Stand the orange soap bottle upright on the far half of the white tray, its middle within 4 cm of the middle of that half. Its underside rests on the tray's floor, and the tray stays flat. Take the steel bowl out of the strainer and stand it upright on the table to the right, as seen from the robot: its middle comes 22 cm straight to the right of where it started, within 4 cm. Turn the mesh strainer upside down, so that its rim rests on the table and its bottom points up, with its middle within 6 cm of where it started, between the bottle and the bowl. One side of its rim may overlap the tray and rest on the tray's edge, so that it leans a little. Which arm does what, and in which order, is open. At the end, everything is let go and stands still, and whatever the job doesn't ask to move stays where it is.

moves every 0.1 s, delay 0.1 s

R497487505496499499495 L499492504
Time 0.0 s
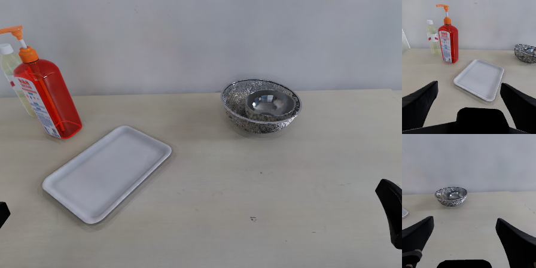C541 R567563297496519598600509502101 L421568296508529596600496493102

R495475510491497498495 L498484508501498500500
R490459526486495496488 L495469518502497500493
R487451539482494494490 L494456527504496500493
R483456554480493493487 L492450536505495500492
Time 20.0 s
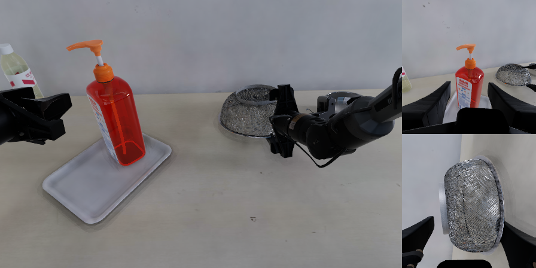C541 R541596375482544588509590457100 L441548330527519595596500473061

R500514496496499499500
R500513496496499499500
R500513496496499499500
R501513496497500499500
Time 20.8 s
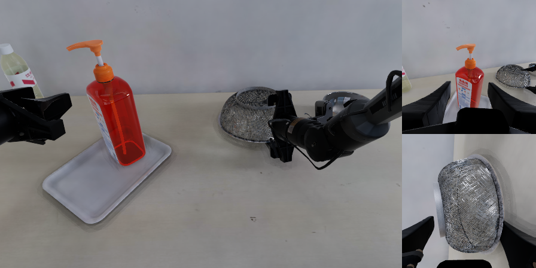C541 R541600375481547586510588454100 L441548330527519595596500473061

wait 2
R502501492498500499500
R503501485497500499500
R505501477495500499500
R505497474494500499500
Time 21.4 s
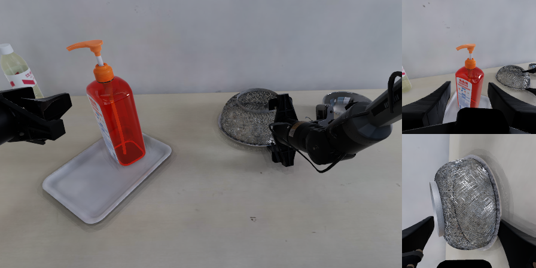C541 R542602371482551584511586451100 L441548330527519595596500473061

R505494473494500499500
R506495471494500499500
R505481473496500499500
R504468476
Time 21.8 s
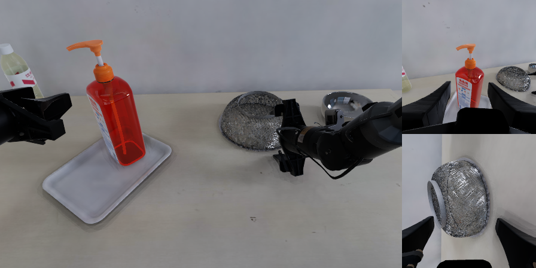C541 R544600362483557581512582445100 L441548330527519595596500473061

R503464483
R502468488
R501482492
R500492495
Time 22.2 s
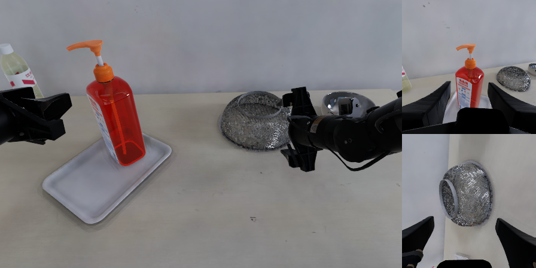C541 R545590358483557581513582445100 L441548330527519595596500473061

R500498497
R500498498
R500498498
R500498498
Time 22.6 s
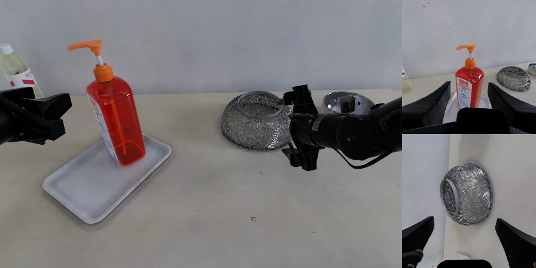C541 R545589357483557580513582444100 L441548330527519595596500473061

R500498499
hold
hold
hold
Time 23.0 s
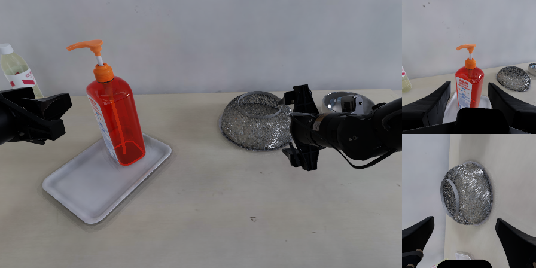C541 R545589357483557580512582444100 L441548330527519595596500473061

hold
hold
hold
hold
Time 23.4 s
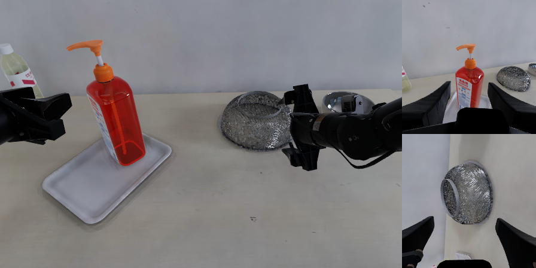C541 R545589357483557580512582444100 L441548330527519595596500473061

hold
hold
hold
hold
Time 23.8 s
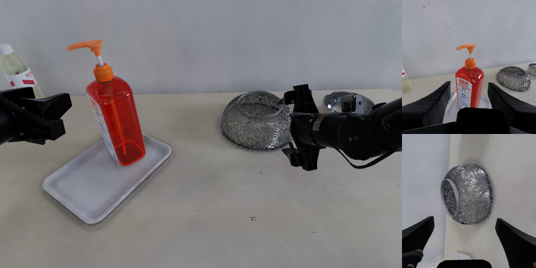C541 R545589357483557580512582444100 L441548330527519595596500473061

hold
hold
hold
hold
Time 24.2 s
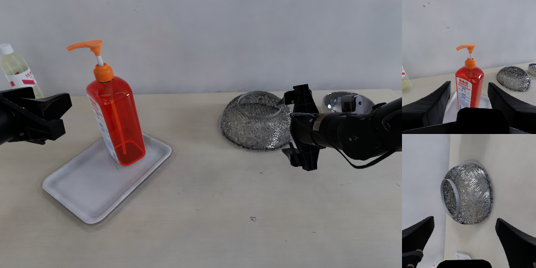C541 R545589357483557580512582444100 L441548330527519595596500473061

done
